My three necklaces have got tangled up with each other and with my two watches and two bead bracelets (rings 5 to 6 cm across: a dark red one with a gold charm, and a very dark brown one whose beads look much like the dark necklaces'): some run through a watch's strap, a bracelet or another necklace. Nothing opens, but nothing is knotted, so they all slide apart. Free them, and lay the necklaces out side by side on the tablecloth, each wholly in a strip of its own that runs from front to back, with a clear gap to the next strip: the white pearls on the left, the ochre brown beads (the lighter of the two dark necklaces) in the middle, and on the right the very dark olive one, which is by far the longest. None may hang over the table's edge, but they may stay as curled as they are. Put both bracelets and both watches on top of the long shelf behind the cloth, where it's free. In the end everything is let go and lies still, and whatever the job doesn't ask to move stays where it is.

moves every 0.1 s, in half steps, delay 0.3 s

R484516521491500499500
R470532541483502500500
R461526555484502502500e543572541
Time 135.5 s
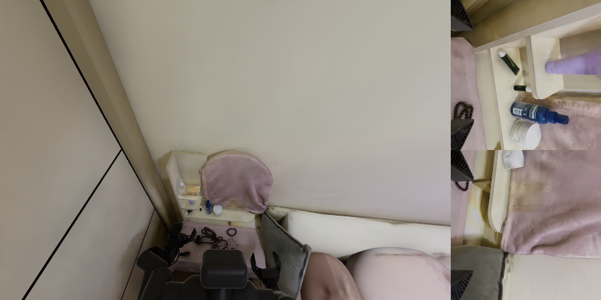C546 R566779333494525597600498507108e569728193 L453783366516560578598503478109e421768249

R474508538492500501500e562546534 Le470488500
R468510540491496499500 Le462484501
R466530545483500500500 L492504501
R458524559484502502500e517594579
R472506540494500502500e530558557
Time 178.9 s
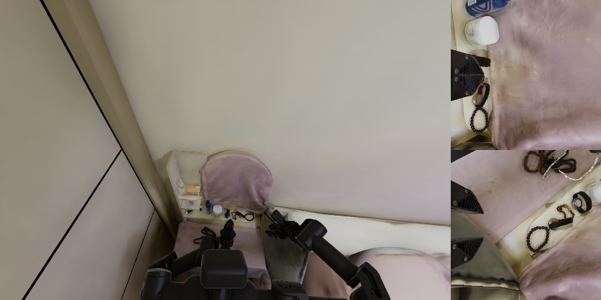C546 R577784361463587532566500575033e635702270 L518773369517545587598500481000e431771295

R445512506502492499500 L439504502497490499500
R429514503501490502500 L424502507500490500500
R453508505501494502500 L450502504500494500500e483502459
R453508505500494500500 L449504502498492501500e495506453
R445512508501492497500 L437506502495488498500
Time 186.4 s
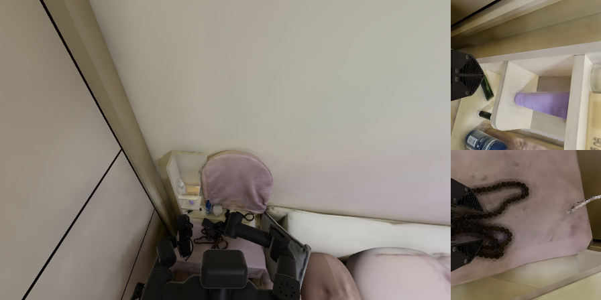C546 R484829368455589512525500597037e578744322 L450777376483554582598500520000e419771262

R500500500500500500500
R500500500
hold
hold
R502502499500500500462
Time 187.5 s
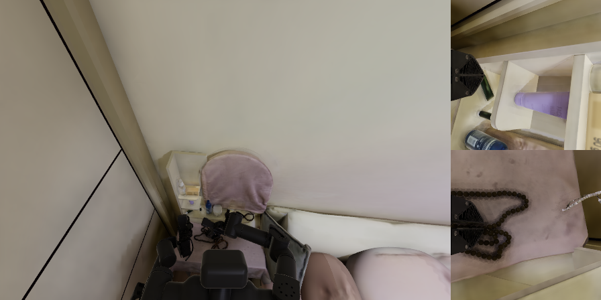C546 R482829369454588513525499597008e578745322 L450777376483554582598500520000e419771262

R509474495
R512446493
R511414502501500504493
R510396509505502509493
R514386508507502512493
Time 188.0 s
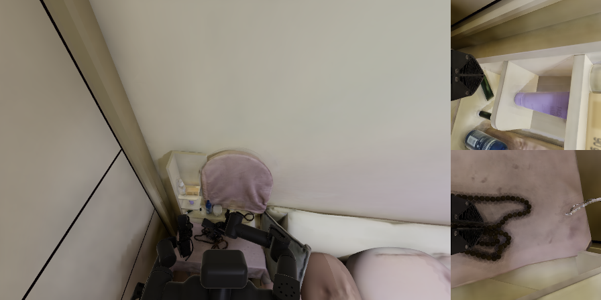C546 R484827367455589511525500597008e580744322 L450777376483554582598500520000e419771262

R514378503507502514493
R517372506508504516493
R517372504508504516493
R518374504508504516493
R516372503508502516493
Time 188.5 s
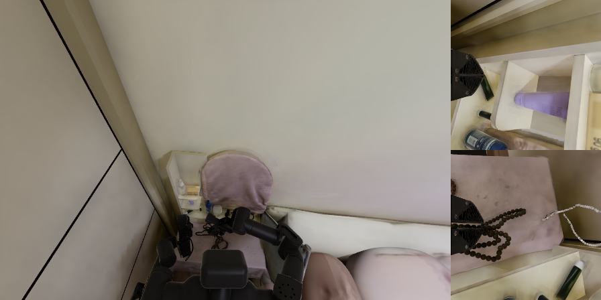C546 R488799365447584514526501597008e590737321 L450777376483554582598500520000e419771262

R519374506508502516493
R519372506511504517493
R512420508508504510493
R504468509506502504493
R500494504
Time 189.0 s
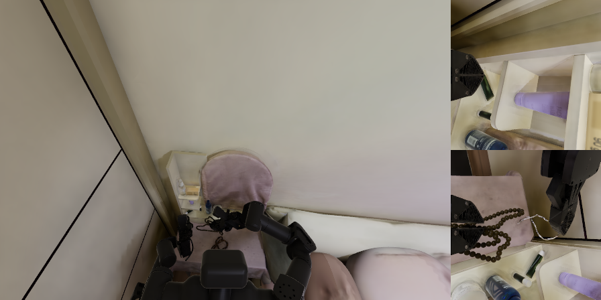C546 R492773363438576517527501596008e598733319 L450777376483554582598500520000e419771262

R497494503
R499494503
R499494503
R499496503
R499496503
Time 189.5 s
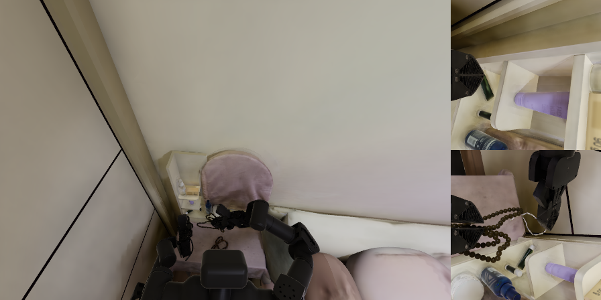C546 R493766364436574520529499596008e601731319 L450777376483554582598500520000e419771262

hold
hold
hold
hold
hold
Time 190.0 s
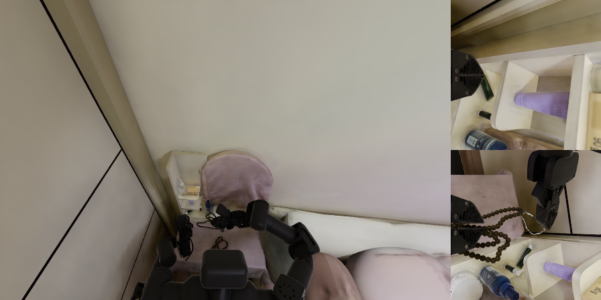C546 R493766364436574520529499596008e601731319 L450777376483554582598500520000e419771262

hold
hold
hold
hold
hold
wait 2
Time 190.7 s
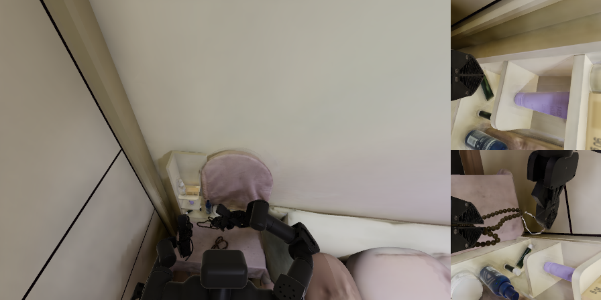C546 R493766364436574520529499596005e601731319 L450777376483554582598500520000e419771262

hold
hold
hold
hold
hold
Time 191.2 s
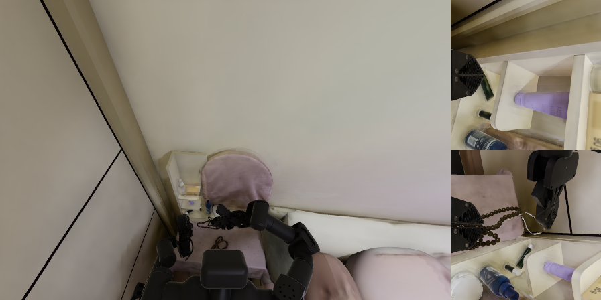C546 R493766364436574520529499596005e601731319 L450777376483554582598500520000e419771262

hold
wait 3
R528512494497512499497
R555524488497524497497
R562530488497524497497
R559530486495524498497e551490460
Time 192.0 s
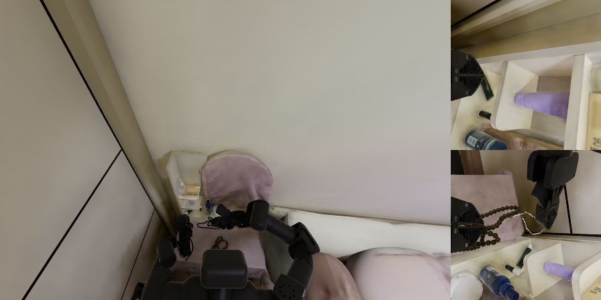C546 R494766364436574521530499595004e602731318 L450776376483554582598500520000e419771262

R565532486495528498497e560478454
R567532490496524495497
R563532485496524495497 L514516491496498500500
R565532484496528495497 L525534480494498500500
R560530484497524497497 L530540478493500498500
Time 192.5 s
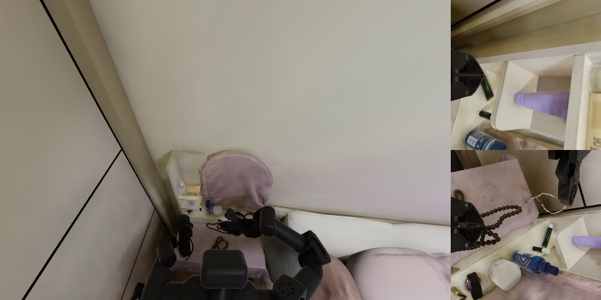C546 R510773361445576534553500585004e612732307 L450776376483554582598500520000e420771262

R560530484497524497497 L525544476493498498500
R566532484497528497497 L522546473493498498500
R559532482495524498497 L524546472492500496500
R559536482494524496497 L515548471493498498500
R560540484494528496497 L511554468493498498500
